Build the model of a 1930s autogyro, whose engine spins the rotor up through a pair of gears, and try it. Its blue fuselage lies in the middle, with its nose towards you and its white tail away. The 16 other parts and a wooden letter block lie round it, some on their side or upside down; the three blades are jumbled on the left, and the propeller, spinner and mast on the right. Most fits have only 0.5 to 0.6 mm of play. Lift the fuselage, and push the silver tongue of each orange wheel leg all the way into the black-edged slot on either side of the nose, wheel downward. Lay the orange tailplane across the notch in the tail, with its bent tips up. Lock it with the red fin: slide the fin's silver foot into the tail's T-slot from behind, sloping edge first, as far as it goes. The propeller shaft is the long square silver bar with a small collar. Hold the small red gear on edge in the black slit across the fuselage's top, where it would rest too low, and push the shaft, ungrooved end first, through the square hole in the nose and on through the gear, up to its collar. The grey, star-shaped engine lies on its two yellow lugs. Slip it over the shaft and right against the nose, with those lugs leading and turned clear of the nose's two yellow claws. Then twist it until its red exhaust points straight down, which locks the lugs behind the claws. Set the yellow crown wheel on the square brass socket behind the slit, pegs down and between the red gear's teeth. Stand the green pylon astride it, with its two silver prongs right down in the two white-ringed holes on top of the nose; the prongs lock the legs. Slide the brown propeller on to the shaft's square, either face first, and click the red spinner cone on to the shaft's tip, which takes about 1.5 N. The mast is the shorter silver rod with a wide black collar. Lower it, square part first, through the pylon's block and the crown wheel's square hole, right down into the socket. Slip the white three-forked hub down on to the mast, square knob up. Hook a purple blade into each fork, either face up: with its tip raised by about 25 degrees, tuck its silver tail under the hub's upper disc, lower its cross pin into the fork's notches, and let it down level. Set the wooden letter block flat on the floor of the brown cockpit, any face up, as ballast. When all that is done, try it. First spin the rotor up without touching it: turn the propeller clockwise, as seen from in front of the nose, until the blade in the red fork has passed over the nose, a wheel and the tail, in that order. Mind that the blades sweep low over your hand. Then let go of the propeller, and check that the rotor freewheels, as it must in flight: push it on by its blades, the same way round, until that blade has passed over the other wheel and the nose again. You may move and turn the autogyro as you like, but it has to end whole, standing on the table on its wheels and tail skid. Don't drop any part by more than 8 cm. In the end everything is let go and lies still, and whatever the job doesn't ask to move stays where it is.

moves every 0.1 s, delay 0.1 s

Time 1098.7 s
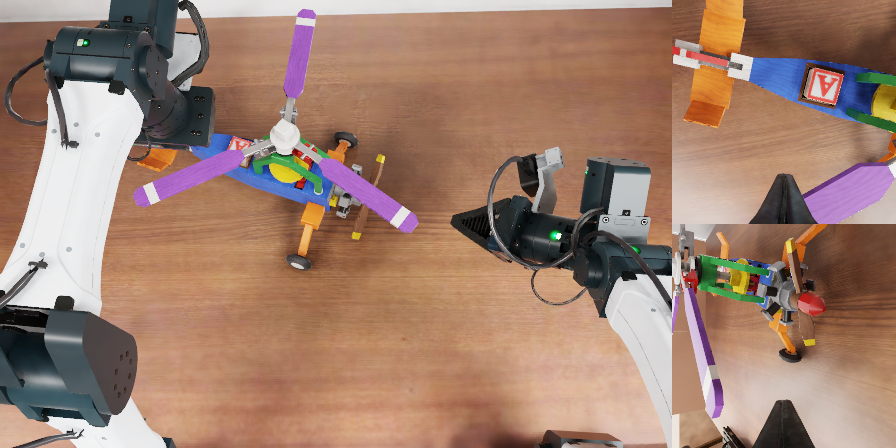C569 R538685322422550538554584501000 L454676346501596526600501493000

L498519499
L499520493
L500516486
L504503478502502501500
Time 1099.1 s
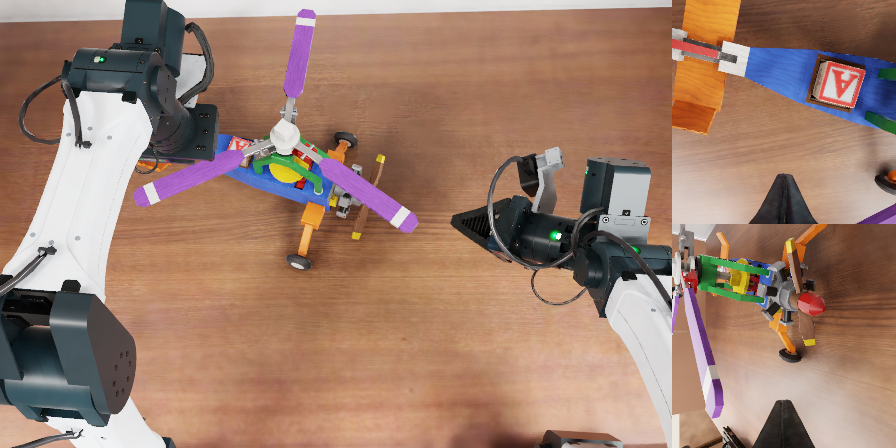C569 R538685322422550538554584501000 L453687345501597523600501494000

L508490472504503500500
L512483469506505500500
L518483468506507500500
L523486468504509500500
